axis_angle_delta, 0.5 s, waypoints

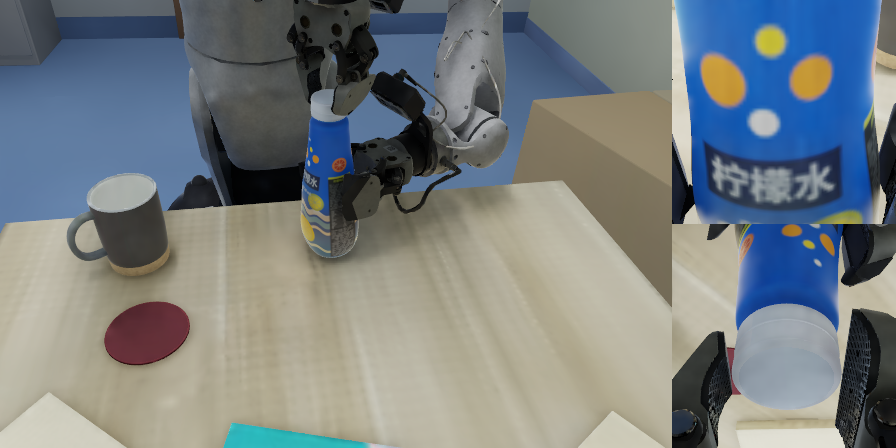R 230 97 210, -1 1 -100, 64 77 0, 44. L 236 89 103, 50 -87 1, -87 -50 0, 74. Camera 797 45 478, -79 8 -61, 9 100 2

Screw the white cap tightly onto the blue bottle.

right position: 0.3 -0.2 -0.1; rotation: -0.01 0.00 -1.00 58.9; gripper: 3.7
left gripper: 5.0
